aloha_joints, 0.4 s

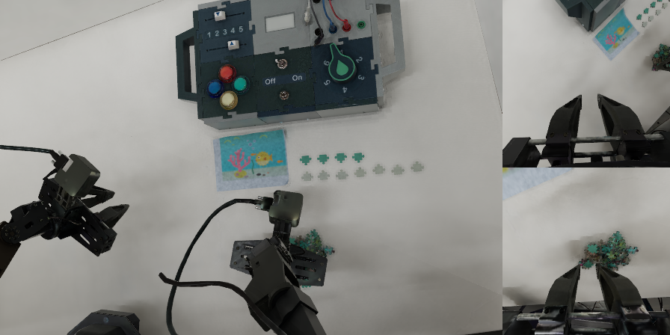R joints 51 24 35 16 31 46, 181 -6 25, -10 14 -99, -15 -98 -12, 28. L joints 4 -11 51 -23 37 57, 282 265 137, 24 -22 -94, -61 -79 3, 30. Camera 292 -200 859, 7 29 -95, 2 -96 -29
[0.067, -0.191, 0.895, -0.404, 0.654, 1.002, 0.44, 0.893, 0.414, 0.610, 0.280, 0.533, 0.804, 0.41]

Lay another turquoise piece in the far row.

[0.067, -0.191, 0.895, -0.404, 0.654, 1.002, 0.44, 0.895, 0.430, 0.609, 0.281, 0.521, 0.804, 0.39]
